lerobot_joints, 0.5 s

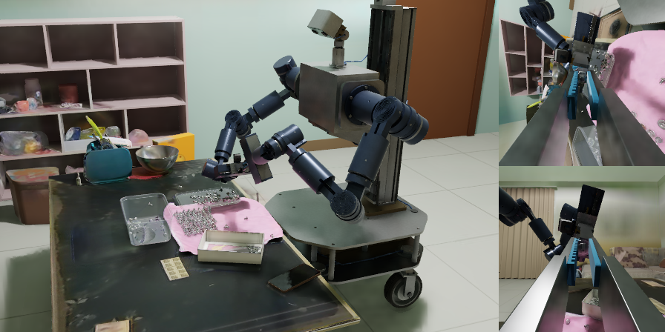R joints 148 -81 -26 49 -131 -79 27, 360 6 207, 4 88 47, 100 -4 -1, 12. L joints -123 -74 145 -114 -65 60 102, 364 30 215, -4 -88 -47, -20 47 -86, 10. Camera 958 1674 848, -33 -88 -34, -94 35 0
{"right_j1.pos": 147.7, "right_j2.pos": -80.8, "right_j3.pos": -26.2, "right_j4.pos": 49.1, "right_j5.pos": -131.1, "right_j6.pos": -78.7, "right_j7.pos": 26.6, "right_grip.pos": 13, "left_j1.pos": -122.7, "left_j2.pos": -74.4, "left_j3.pos": 144.6, "left_j4.pos": -114.0, "left_j5.pos": -64.9, "left_j6.pos": 59.7, "left_j7.pos": 102.5, "left_grip.pos": 11}

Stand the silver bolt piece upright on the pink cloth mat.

{"right_j1.pos": 147.6, "right_j2.pos": -80.8, "right_j3.pos": -26.0, "right_j4.pos": 49.4, "right_j5.pos": -131.1, "right_j6.pos": -78.6, "right_j7.pos": 26.2, "right_grip.pos": 0, "left_j1.pos": -122.7, "left_j2.pos": -74.0, "left_j3.pos": 144.3, "left_j4.pos": -114.4, "left_j5.pos": -65.3, "left_j6.pos": 59.9, "left_j7.pos": 101.6, "left_grip.pos": 0}
